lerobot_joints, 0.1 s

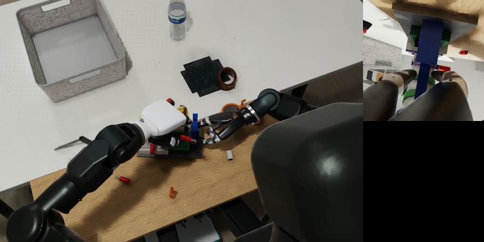R joints -54 -37 64 30 -138 25 -63, 462 -50 80, 42 82 -39, -91 39 -18, 21, tips -21 55 216, -14 92 210, -21 60 145, -42 70 137, -64 81 133. L joints -69 45 -53 -17 4 2 -37, 385 17 235, -33 -47 -82, 62 -76 18, 12, tips 25 101 183, 18 136 181, 26 99 132, 45 106 120, 66 117 112. Camera -4 184 1107, 44 -18 -88, -38 -93 0
{"right_j1.pos": -53.7, "right_j2.pos": -36.6, "right_j3.pos": 63.9, "right_j4.pos": 29.8, "right_j5.pos": -137.6, "right_j6.pos": 25.0, "right_j7.pos": -62.9, "right_grip.pos": 20, "right_thumb_x.pos": -21.3, "right_thumb_y.pos": 54.9, "right_thumb_z.pos": 216.0, "right_index_x.pos": -14.4, "right_index_y.pos": 91.8, "right_index_z.pos": 209.9, "right_middle_x.pos": -21.0, "right_middle_y.pos": 59.8, "right_middle_z.pos": 145.1, "right_ring_x.pos": -41.8, "right_ring_y.pos": 69.9, "right_ring_z.pos": 136.5, "right_little_x.pos": -63.9, "right_little_y.pos": 80.8, "right_little_z.pos": 133.4, "left_j1.pos": -69.1, "left_j2.pos": 44.9, "left_j3.pos": -53.2, "left_j4.pos": -16.5, "left_j5.pos": 4.3, "left_j6.pos": 1.8, "left_j7.pos": -37.4, "left_grip.pos": 11, "left_thumb_x.pos": 24.6, "left_thumb_y.pos": 101.2, "left_thumb_z.pos": 182.6, "left_index_x.pos": 17.8, "left_index_y.pos": 135.7, "left_index_z.pos": 180.8, "left_middle_x.pos": 26.1, "left_middle_y.pos": 98.6, "left_middle_z.pos": 132.1, "left_ring_x.pos": 45.3, "left_ring_y.pos": 106.1, "left_ring_z.pos": 119.6, "left_little_x.pos": 66.2, "left_little_y.pos": 116.6, "left_little_z.pos": 111.9}

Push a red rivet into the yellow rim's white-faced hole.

{"right_j1.pos": -52.3, "right_j2.pos": -40.8, "right_j3.pos": 63.2, "right_j4.pos": 25.0, "right_j5.pos": -136.7, "right_j6.pos": 25.1, "right_j7.pos": -62.5, "right_grip.pos": 27, "right_thumb_x.pos": -21.3, "right_thumb_y.pos": 55.4, "right_thumb_z.pos": 215.9, "right_index_x.pos": -14.5, "right_index_y.pos": 90.9, "right_index_z.pos": 209.7, "right_middle_x.pos": -21.0, "right_middle_y.pos": 59.8, "right_middle_z.pos": 145.1, "right_ring_x.pos": -41.8, "right_ring_y.pos": 69.9, "right_ring_z.pos": 136.5, "right_little_x.pos": -63.9, "right_little_y.pos": 80.8, "right_little_z.pos": 133.4, "left_j1.pos": -69.7, "left_j2.pos": 43.7, "left_j3.pos": -52.8, "left_j4.pos": -15.8, "left_j5.pos": 4.0, "left_j6.pos": 1.7, "left_j7.pos": -37.5, "left_grip.pos": 0, "left_thumb_x.pos": 24.6, "left_thumb_y.pos": 101.1, "left_thumb_z.pos": 182.6, "left_index_x.pos": 17.8, "left_index_y.pos": 135.8, "left_index_z.pos": 180.8, "left_middle_x.pos": 26.1, "left_middle_y.pos": 98.6, "left_middle_z.pos": 132.1, "left_ring_x.pos": 45.3, "left_ring_y.pos": 106.1, "left_ring_z.pos": 119.6, "left_little_x.pos": 66.2, "left_little_y.pos": 116.6, "left_little_z.pos": 111.9}
